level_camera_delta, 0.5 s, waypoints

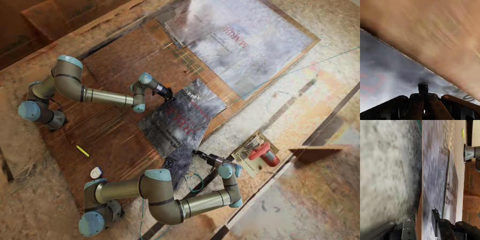R 108 1090 100, -79 45 41, -40 -89 21, 26. L -49 1074 516, 59 80 -9, 15 0 99, 0. Camera 1097, 0 95 30, 100 0 0

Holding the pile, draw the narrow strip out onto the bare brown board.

R496499503500500500500 L497506500500500501500
